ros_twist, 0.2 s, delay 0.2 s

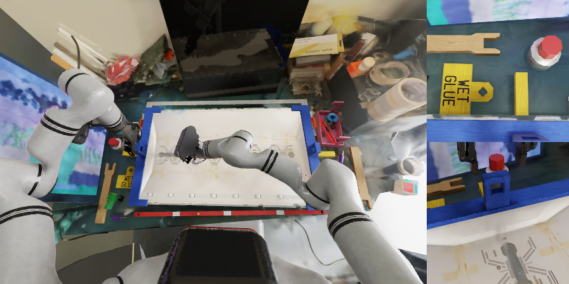R 351 164 75, 18 63 -76, 96 -29 -1, 20. L 357 320 158, 0 15 -99, 100 0 0, 56. Camera 146 -4 750, 35 6 -94, 2 -100 -6

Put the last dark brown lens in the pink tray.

right_twist: {linear: {x: 0.055, y: -0.256, z: 0.023}, angular: {x: -0.53, y: 0.06, z: 0.08}}
right_gripper: {position: 0.000}
left_twist: {linear: {x: 0.000, y: 0.000, z: 0.000}, angular: {x: 0.00, y: 0.00, z: 0.00}}
left_gripper: {position: 0.056}
